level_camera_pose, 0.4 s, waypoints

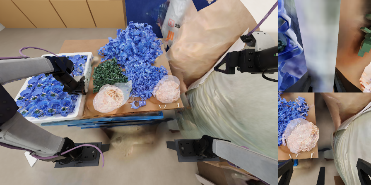R 348 246 239, -3 87 50, 100 2 3, 90. L -368 511 262, 1 100 -5, 100 0 10, 26. Camera 556, 1 88 47, 100 -1 0
R587562310497587550600502503090 L408628315501600495600500510026

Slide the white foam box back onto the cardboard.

L408627326500600507600500499000
